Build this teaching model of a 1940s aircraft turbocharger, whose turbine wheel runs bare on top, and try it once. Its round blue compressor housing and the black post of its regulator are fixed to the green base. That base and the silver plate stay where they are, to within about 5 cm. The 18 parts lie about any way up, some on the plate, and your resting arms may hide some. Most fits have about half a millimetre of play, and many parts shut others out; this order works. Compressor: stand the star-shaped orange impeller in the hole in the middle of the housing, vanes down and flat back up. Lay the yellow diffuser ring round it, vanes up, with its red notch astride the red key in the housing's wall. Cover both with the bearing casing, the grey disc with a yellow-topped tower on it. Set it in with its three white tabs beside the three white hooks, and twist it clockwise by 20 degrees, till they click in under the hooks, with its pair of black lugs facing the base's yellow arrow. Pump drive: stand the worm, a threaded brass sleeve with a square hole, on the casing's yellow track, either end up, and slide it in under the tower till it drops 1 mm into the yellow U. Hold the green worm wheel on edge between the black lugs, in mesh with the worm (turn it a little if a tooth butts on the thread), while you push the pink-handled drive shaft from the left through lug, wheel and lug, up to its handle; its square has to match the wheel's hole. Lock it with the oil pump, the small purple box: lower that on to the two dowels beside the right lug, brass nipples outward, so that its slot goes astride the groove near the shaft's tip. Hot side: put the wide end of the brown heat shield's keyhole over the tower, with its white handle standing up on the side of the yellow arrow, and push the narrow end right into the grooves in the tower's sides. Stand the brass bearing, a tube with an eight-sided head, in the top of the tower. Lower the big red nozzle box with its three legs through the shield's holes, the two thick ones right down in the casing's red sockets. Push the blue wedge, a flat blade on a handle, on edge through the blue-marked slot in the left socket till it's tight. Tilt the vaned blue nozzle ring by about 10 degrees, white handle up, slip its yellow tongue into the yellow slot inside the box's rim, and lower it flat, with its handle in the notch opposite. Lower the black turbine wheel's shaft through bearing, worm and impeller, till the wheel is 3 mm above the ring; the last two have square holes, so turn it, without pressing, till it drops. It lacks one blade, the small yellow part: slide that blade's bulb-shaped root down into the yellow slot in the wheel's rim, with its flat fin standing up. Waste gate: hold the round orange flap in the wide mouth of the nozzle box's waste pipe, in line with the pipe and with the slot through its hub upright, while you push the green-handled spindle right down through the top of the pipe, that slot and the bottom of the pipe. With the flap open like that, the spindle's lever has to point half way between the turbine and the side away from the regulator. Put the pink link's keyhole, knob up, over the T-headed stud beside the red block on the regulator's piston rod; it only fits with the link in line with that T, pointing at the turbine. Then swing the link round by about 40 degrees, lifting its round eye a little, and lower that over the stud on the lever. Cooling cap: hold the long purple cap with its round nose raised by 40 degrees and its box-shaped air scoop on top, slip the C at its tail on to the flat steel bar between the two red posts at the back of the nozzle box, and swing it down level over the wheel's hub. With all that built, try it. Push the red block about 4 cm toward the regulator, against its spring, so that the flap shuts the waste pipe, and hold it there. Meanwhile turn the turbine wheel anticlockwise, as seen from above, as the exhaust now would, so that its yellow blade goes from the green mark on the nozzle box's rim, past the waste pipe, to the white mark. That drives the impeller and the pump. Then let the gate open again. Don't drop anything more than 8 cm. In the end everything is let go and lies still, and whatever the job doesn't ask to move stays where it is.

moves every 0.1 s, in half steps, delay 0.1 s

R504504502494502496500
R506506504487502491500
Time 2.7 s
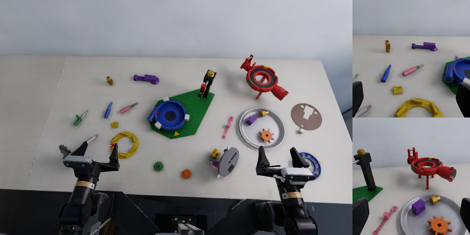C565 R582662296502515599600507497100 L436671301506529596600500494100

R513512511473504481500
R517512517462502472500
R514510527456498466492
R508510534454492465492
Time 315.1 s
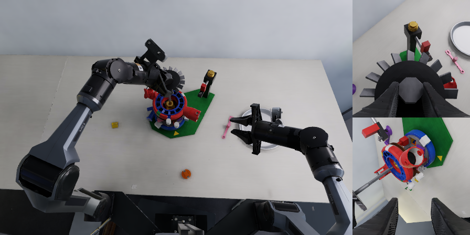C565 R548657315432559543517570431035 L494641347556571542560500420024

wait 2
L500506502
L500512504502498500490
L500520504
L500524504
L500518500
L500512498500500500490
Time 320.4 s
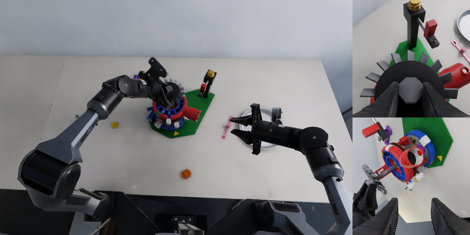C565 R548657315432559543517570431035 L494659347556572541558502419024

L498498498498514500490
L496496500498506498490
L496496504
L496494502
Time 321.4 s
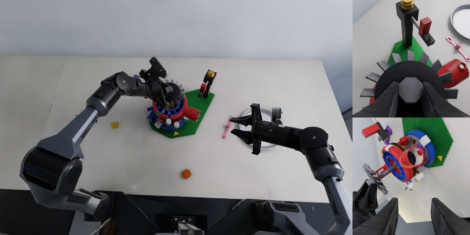C565 R548657315432559543517570431035 L494658347558572538554501416024

hold
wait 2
L500500502
L498500504500498500490
hold
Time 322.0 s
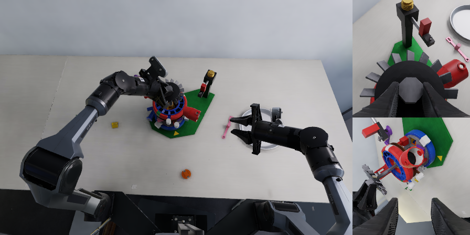C565 R548657315432559543517570431035 L494658347559572538554501416024

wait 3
L500506504
L500512504504498500490
L502520504
L502526502
L502528502
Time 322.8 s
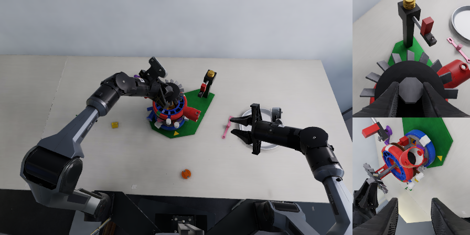C565 R548657315432559543517570431035 L494660348559571539555500417024

L502528502
L502530502502502502490
L502530500
L502524500
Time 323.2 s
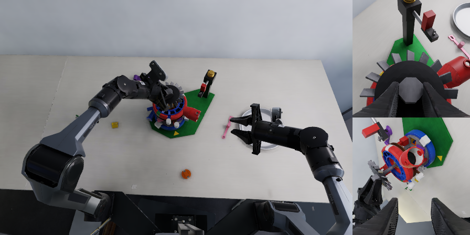C565 R548657315432559543517570431035 L494665348559571538555500416024

L502518498500502502490
L502514498
L502514498
L502516496
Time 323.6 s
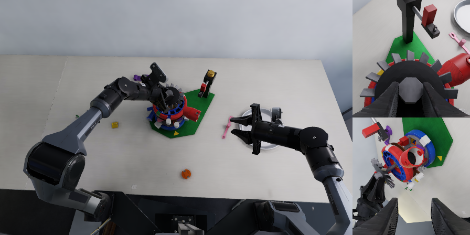C565 R548657315432559543517570431035 L494667348559572538554500416024

L502518496
L502514496
L502510496
L502508496
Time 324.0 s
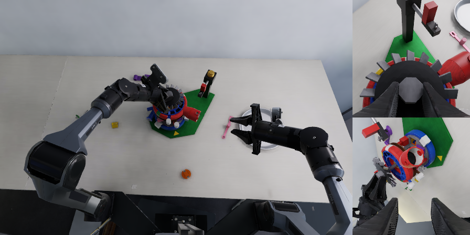C565 R548657315432559543517570431035 L494668348559572538554500416024

L502508496
L502506496
L500506496
L500504498
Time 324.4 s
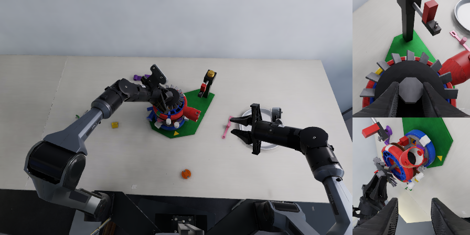C565 R548657315432559543517570431035 L494668348558572538554500416024

hold
hold
hold
L500506500
L500510502504500500490
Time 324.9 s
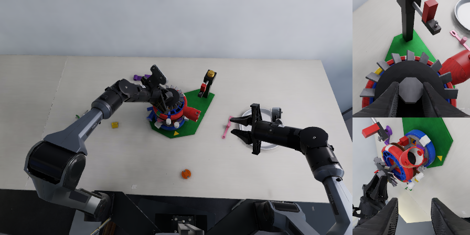C565 R548657315432559543517570431035 L494669347558572538554500416024

L500514502
L500516502500500500490
L500512502
L500512502
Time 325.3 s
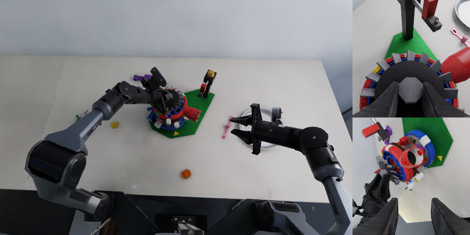C565 R548657315432559543517570431035 L494671347558571538554501416024

L500510502
L500510502
L500510500
L500510500
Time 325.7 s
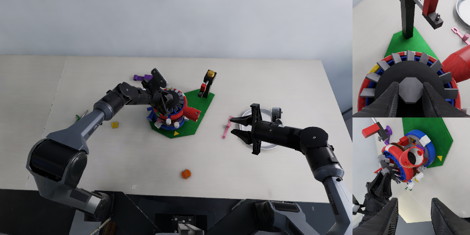C565 R548657315432559543517570431035 L494673347558571538554501416024

L500506500
L500504500
hold
hold
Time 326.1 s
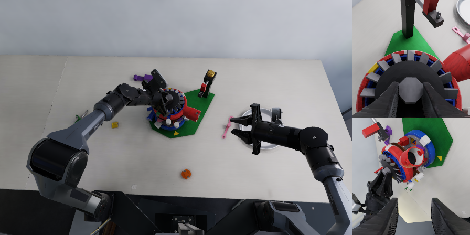C565 R548657315432559543517570431035 L494674347558571538554501416024

L500504502
L500508504
L500510502
L500510500
L500506500
hold
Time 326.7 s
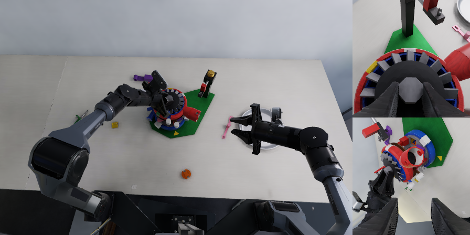C565 R548657315432559543517570431035 L494675347559571538554501416024

hold
hold
L498502500498498500514
L498502500498498500512
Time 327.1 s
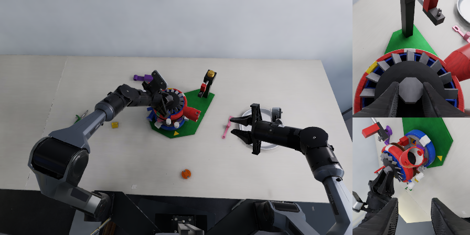C565 R548657315432559543517570431035 L494675347559571539554501416027

L500502500498500500508
L500502498
L502502496
L502502496
hold
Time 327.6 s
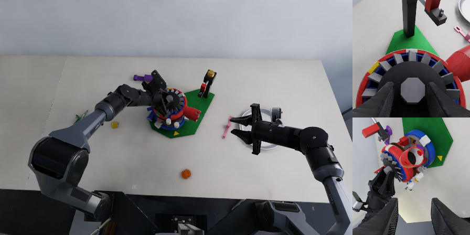C565 R548657315432559543517570431035 L494675348558571539555501416035

hold
L496498496
L491494490498502500500
L483482483
L475472477498502500500
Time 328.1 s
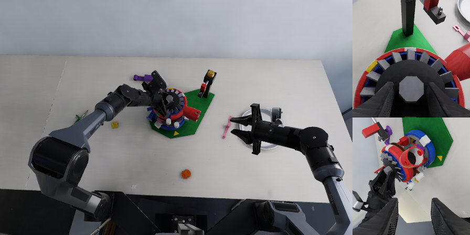C565 R548657315432559543517570431035 L493675347559572538554500416035

L471464478
L471464482
L479476489502498500500
L486484497
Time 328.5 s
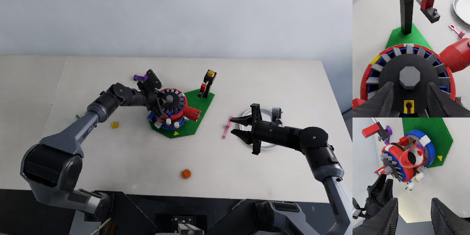C565 R548657315432559543517570431035 L489670344559572537554499416035

L492492498
L494492498
L494492498
L494492498
L494492498
L494492498
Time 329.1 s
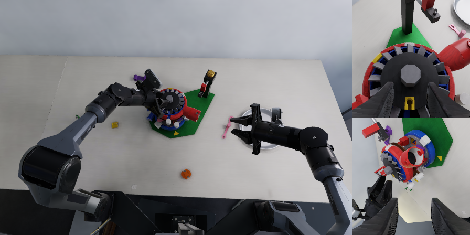C565 R548657315432559543517570431035 L489670344559572537554499416035

L496494498
L498498498
hold
hold
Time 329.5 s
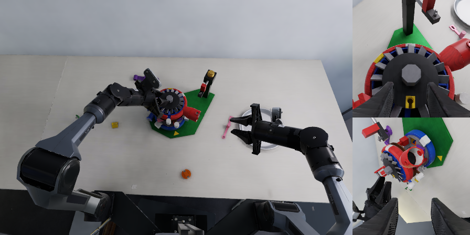C565 R548657315432559543517570431035 L489669344559572538554500416035

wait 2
L488484509500492500500
L477468517498484498500
L454430539498468494500
L435396556500456492500
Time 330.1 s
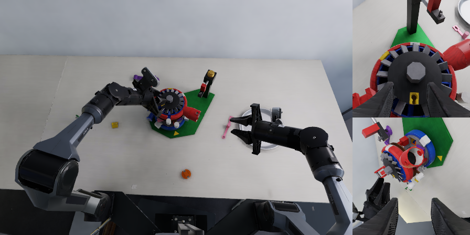C565 R548657315432559543517570431035 L485666346556572541561499421035

L415370563506446492505
L405358561510444491505
L403390552506446494505
L406424543500450496500
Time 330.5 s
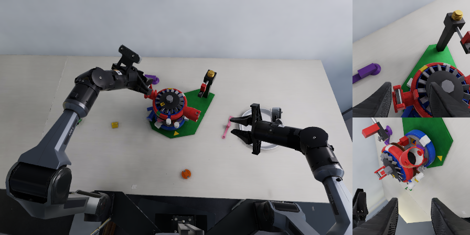C565 R548657315432559543517570431035 L471645357543568559582498442041

L415510529482456499500
L423574520466460502500
L428632506452462505500
L430666496444462507500
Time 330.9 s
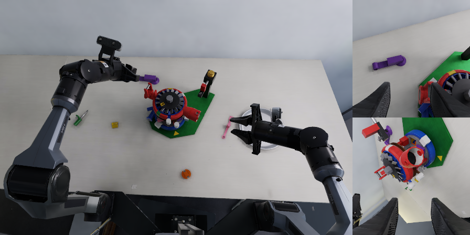C565 R548657315432559543517570431035 L457650360528576558593493464042

L427678480440460507500
L424674468440458509500
L421666454441458511500
L421662442443458513500
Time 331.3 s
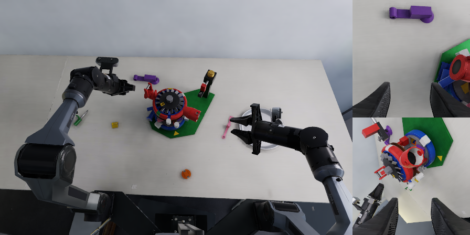C565 R548657315432559543517570431035 L445677354513593533599490489042

L422650430445458513500
L424640422445458515500
L442608437457472512500
L463580452470486508500
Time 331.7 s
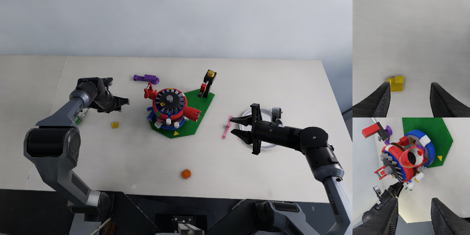C565 R548657315432559543517570431035 L433699343501600505599498514042

L483544475484496505500
L493524490492500502500
L496514498
L498510500
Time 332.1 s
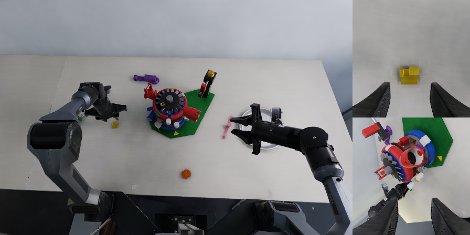C565 R548657315432559543517570431035 L431704339499600500599501515042

L498510500
L498510500
L498508500
L500504502
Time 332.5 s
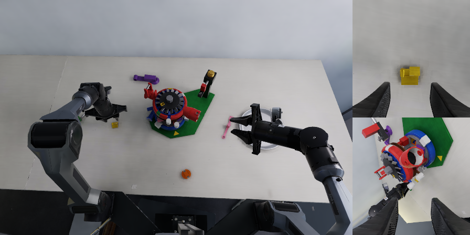C565 R548657315432559543517570431035 L431705339499600498599501515042

hold
hold
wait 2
L501516512506498502500
L501532522510498503500
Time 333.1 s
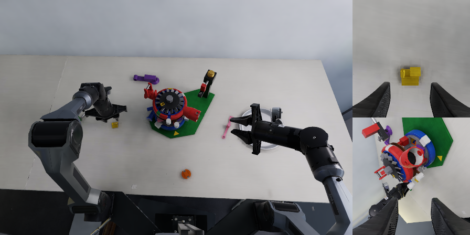C565 R548657315432559543517570431035 L431705340499600499599501516042

L501550518508500504500
L502562506
L506552492496502500500
L505538482492502500500
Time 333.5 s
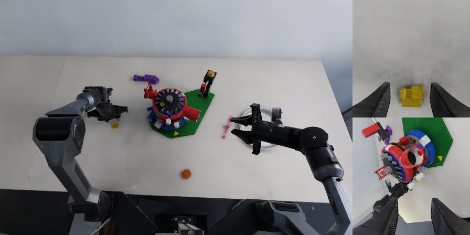C565 R548657315432559543517570431035 L430714342497600502599502517042

L505518484494502500500
L505510490
L506506492
L506504494
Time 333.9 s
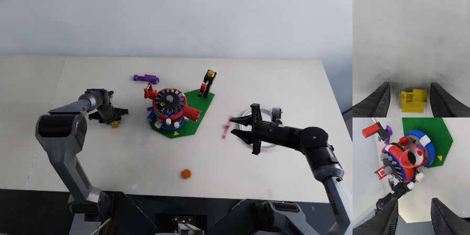C565 R548657315432559543517570431035 L430716341497600500599503517042

L506504494
L506504494
L506504494
L504502496
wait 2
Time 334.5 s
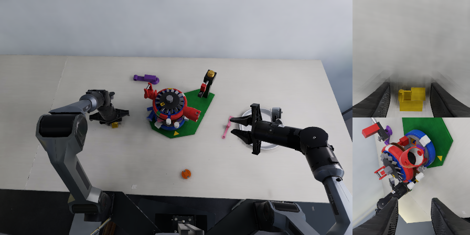C565 R548657315432559543517570431035 L431716340497600499599503516042

hold
L500500500500500500474
L500500500500500500474
L500500500500500500487
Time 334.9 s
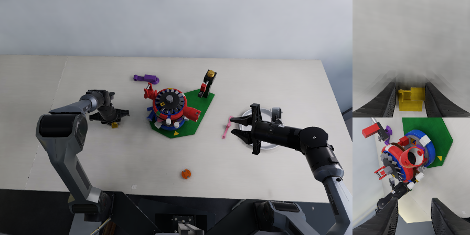C565 R548657315432559543517570431035 L431716340497600499599503516027

L500500500500500500490
L500500500500500500490
L500500500500500500490
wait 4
R501494514494502498500 L500490496
R500488528490506497500 L502478492496500498490
R493470562484512493500 L504450504502496498490
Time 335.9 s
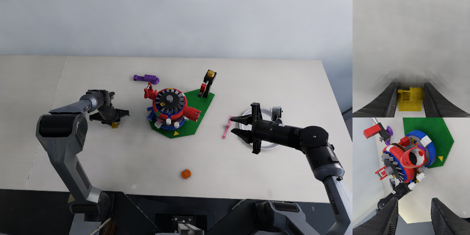C565 R548655316433560543517569430035 L431716340497600499599503516027

R487458589481516489500 L509422520510492497490
R474442614485520487500 L517388561528486496490
R463436624491522486500 L527366593544480494490
R445428627498524492505 L536346604553480489490
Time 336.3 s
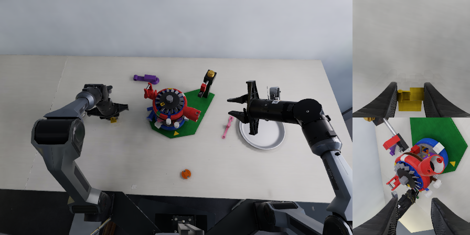C565 R544646333440568543515562423035 L432702347497600509598501521027

R433424628502526496505 L540336602557480485490
R420422617508524502500 L549332591555476479490
R414422607512524505500 L557332581553472475490
R426438578512514503500 L586348569544460459490
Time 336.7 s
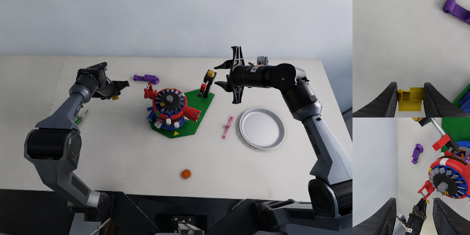C565 R531632353447566553506565424039 L439678362501593538594486532027

R439454554512508503500 L612364560537452444490
R466476528508500500500 L643386548526446428490
R483492513506498498500 L660398537518446421490
R494498506 L668404523509450415490
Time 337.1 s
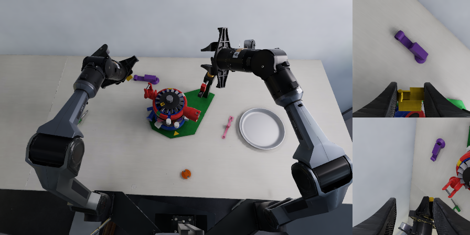C565 R523626359447563557504569428039 L460660371516582554572453551027

R498502504 L669410515503454414490
R498502504 L668416501495460414490
R498502504 L668416493489464414490
L661414481485468417490
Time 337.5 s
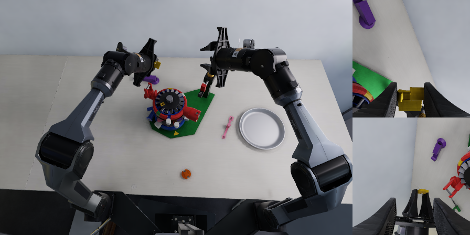C565 R523627359447563557505569428039 L488648372536571560529430565027

L653414475481470419490
L617432475489486443490
L583448479498498468490
L543468490503504486490
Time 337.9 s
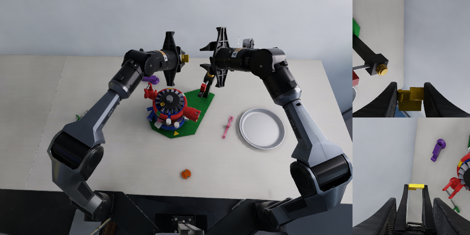C565 R523627360447563557505569428039 L509638368551561560498431572027

L520478499504502494490
L506484504
L504484504
L502484504
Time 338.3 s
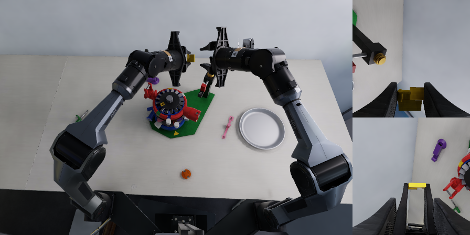C565 R523627360447563557505570428039 L511637367552561560498431572027

L502484504
L502488502
L502492502
L500496502
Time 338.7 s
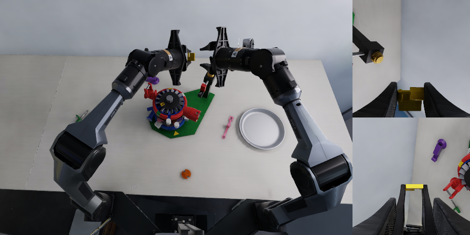C565 R523627360447563557505570428039 L511636368553559561497430571027

hold
hold
hold
hold
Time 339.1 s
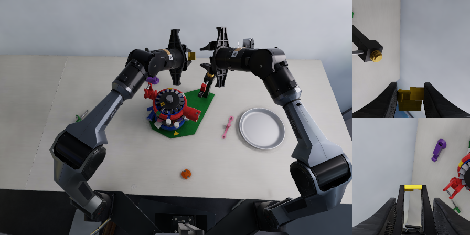C565 R523627360447563557505570428039 L511635368553559561497430571027

R491508511
R481514521502498502500
R472526532
R468532536
R473528526
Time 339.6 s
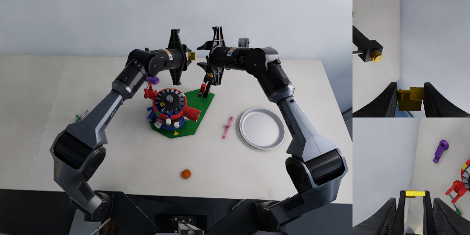C565 R519631365447563558506570429039 L511635368553559561497429571027

R479522515496500500500
R488508507
R494502500
R500502496
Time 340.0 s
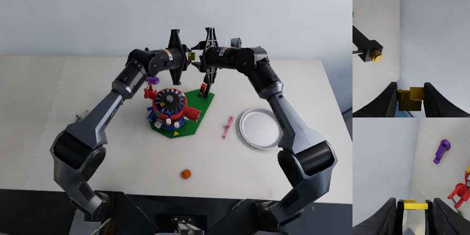C565 R516633367447563557506570429039 L511635368553559561497429571027

R502502496
R502502496
R502502496
R502502496
R500502496
